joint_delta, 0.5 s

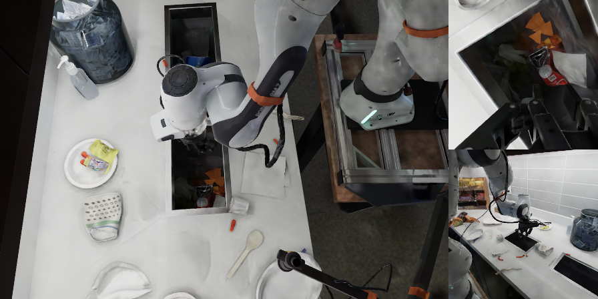R joints 17 21 0 -130 1 151 -47, 513 163 38, 0 1 -100, -89 45 1, 30. Camera 431 499 904, 0 -36 -93, -100 0 0

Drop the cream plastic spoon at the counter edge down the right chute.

R508484491494492488505499
